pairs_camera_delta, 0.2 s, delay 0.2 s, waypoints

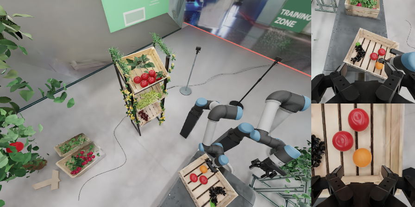R 562 677 1210, -13 64 76, -46 -71 53, 85. L 773 534 874, -46 77 44, -76 -60 27, 85. Camera 1559, 0 -61 -79

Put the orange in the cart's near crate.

R: position x=+1 y=-51 z=-67 rotation rx=-0.6 ry=-0.4 rz=-0.2 grip=+1 | L: position x=+0 y=+1 z=-1 rotation rx=+0.4 ry=-0.3 rz=-0.2 grip=+1
